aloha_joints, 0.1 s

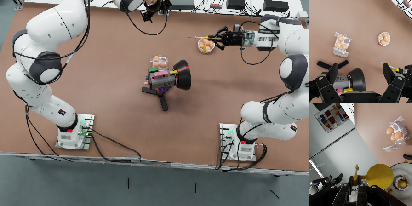R joints -28 0 26 -137 86 96 -13, 474 -271 342, 5 99 -11, -58 -7 -81, 15. L joints -23 6 -25 -90 4 118 -76, 475 24 479, 28 -25 -93, 39 -85 35, 88. Camera -302 10 1276, 36 1 -93, 6 -100 1
[-0.409, 0.113, -0.428, -1.565, 0.075, 2.052, -1.324, 1.00, -0.489, 0.007, 0.461, -2.396, 1.506, 1.668, -0.220, 0.16]

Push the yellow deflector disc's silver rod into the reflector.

[-0.435, 0.133, -0.450, -1.536, 0.132, 1.986, -1.231, 1.00, -0.530, 0.006, 0.413, -2.475, 1.376, 1.555, -0.416, 0.00]
